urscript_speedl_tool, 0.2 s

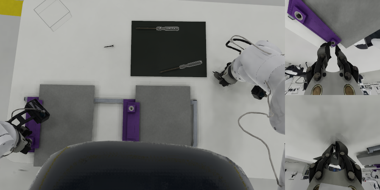R 269 1051 254, -14 99 10, -57 0 -82, 5. L -356 990 36, 1 100 0, 70 -1 -71, 11. Camera 1062, 0 98 18, 100 0 0

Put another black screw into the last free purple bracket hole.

speedl(in_tool([-0.053, 0.075, -0.074, -0.26, -0.21, 0.78]), a=5) # right
rq_move(254) # right
speedl(in_tool([0.000, 0.000, 0.000, 0.00, 0.00, 0.00]), a=5) # left
rq_move(233) # left
